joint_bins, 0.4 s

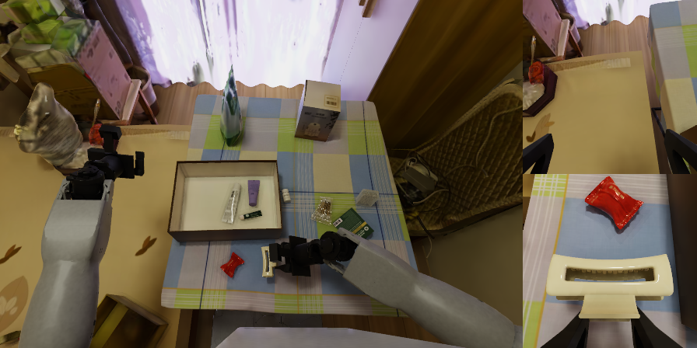R joints -4 -41 53 108 7 -27 44, 292 -6 74, -3 61 -79, 100 4 -1, 33. L joints -11 24 11 -104 12 44 8, 563 443 215, 78 8 -62, -1 -99 -15, 89. Torso joints -170. Base. Head 0 62. Camera 159 61 860, 47 -2 -88, 1 -100 2

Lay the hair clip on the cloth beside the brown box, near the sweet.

129 133 131 114 130 138 124 80 128 128 128 128 128 128 128 251 128 128 128 128 128 128
